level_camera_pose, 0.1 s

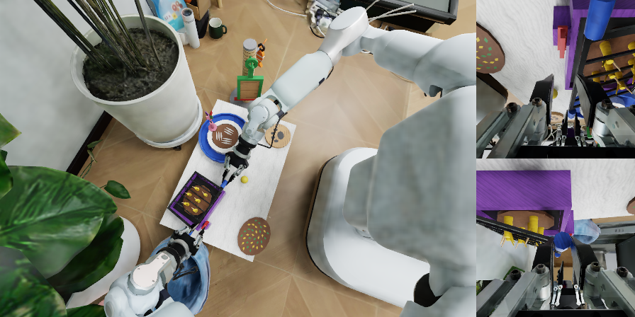R -50 747 128, -45 58 -68, 83 -1 -56, 17. L -129 721 -29, 28 86 41, -82 0 57, 23. Camera 1068, 0 96 29, 100 0 0
R488687282455558432583499444017 L468680243528586541418500557023

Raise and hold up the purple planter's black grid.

R485681284461557427582484445000 L468680243528587541418500557024
